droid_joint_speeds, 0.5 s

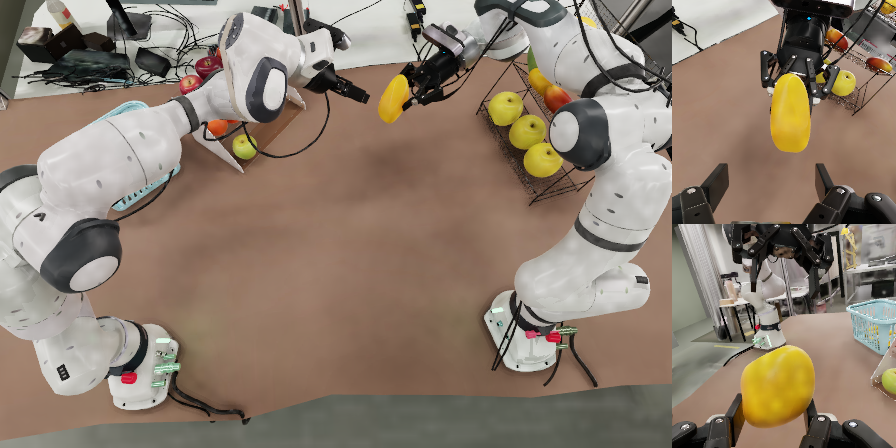R joints -7 28 13 -93 60 79 -115, 526 -233 354, -48 84 -25, 88 45 -18, 51. L joints -63 19 14 -90 -34 144 18, 490 -111 434, 21 -66 -73, -76 -57 30, 78. Camera -160 -21 1158, 40 -2 -92, -9 -100 -2

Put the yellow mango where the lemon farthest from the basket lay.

[0.02, 0.07, 0.10, -0.01, 0.08, 0.03, -0.06, 0.87, 0.02, 0.15, -0.04, 0.12, -0.04, 0.03, 0.01, 0.13]
